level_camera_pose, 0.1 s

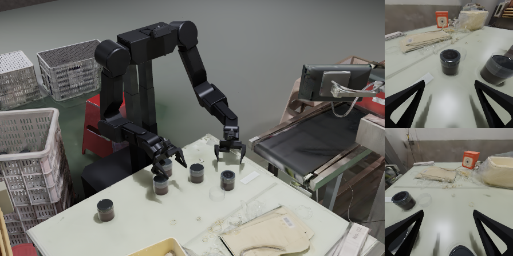R -68 1109 1303, 64 37 -67, -73 2 -68, 99. L 169 1181 1461, -10 38 -92, -99 0 11, 99. Camera 1251, 0 56 83, 100 0 0
R483777576564537433427502432099 L542795615490538408401500511099

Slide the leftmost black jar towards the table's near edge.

L542797613488538408401500513099
